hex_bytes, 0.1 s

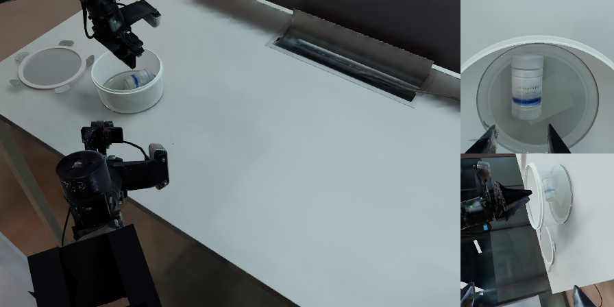R -205 598 516, -10 26 96, -8 96 -26, 67. L -227 662 811, 15 98 13, 67 0 -74, 35. Camera 748, 0 77 64, 100 0 0

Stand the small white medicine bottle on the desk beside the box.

8008008008008008003D48187FB8AD7EA7E7842897
